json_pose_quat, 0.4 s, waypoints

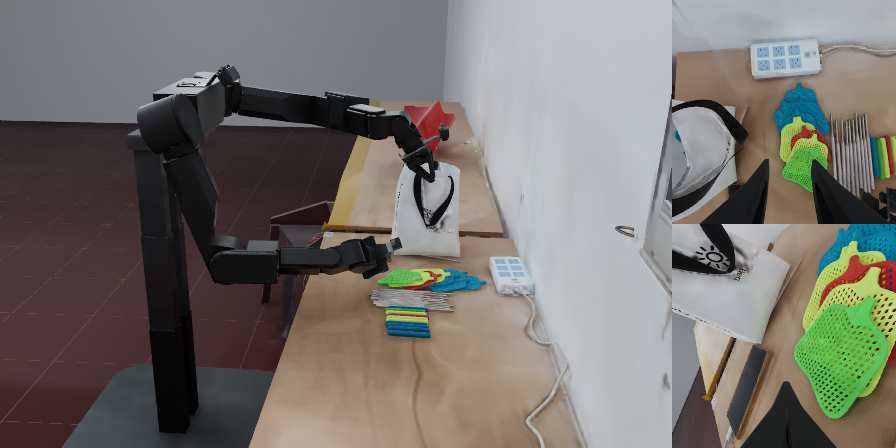R 513 0 77, 46 80 -38, 36 -56 -75, 0. L 631 74 295, 53 -3 -85, -7 -100 -1, 32. Camera 573 -1763 821, -10 93 -34, 99 11 0
{"right": {"position": [0.513, 0.000, 0.077], "rotation": [0.469, -0.828, -0.045, -0.303], "gripper": 0.000}, "left": {"position": [0.631, 0.074, 0.295], "rotation": [0.005, 0.961, -0.033, 0.274], "gripper": 0.032}}

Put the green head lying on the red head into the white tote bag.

{"left": {"position": [0.618, 0.033, 0.176], "rotation": [0.029, 0.963, -0.149, 0.225], "gripper": 0.038}}
